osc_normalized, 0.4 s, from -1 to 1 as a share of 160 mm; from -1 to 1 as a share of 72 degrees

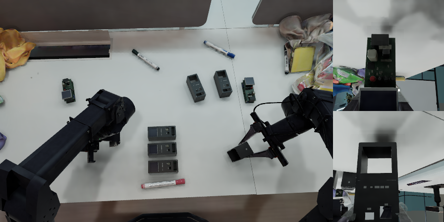R 292 -255 95, -27 68 -68, -92 -40 -4, 39. L 343 265 95, 0 73 -68, -100 -6 -6, 34. Camera 158 -3 756, 38 -2 -93, -3 -100 1

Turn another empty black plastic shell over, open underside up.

[-0.006, -0.001, -0.114, 0.003, 0.013, -0.012, 0.16, -0.008, 0.001, -0.122, 0.009, 0.021, -0.011, 0.28]
